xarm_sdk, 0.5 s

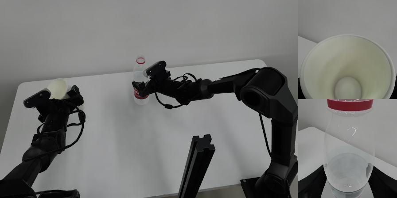R 420 41 166, 72 59 -37, 63 -77 0, 62. L 311 298 240, 96 -2 -27, 10 -90 43, 75. Camera -235 102 834, 64 -9 -77, -13 -99 0
right.set_servo_cartesian([420.0, 40.7, 166.2, -179.8, -68.1, 39.1])
right.set_gripper_position(530)
left.set_servo_cartesian([311.4, 297.7, 240.1, 122.3, -59.7, 60.3])
left.set_gripper_position(636)

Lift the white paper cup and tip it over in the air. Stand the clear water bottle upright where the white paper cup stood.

right.set_servo_cartesian([413.1, 106.0, 163.0, -179.9, -67.3, 44.5])
right.set_gripper_position(473)
left.set_servo_cartesian([288.1, 310.1, 257.2, 109.7, -53.5, 75.0])
left.set_gripper_position(630)
